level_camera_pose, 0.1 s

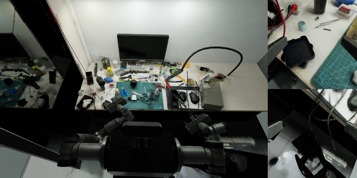R 432 1069 446, 1 82 57, 82 -34 47, 92. L -223 1113 652, -50 57 66, 81 2 59, 82. Camera 1200, -1 82 57, 100 1 0
R608767361501582557582466547092 L444778413450557566581502559082

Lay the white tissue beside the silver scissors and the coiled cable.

R608767362501582557582466547092 L447776413460559570588502548082
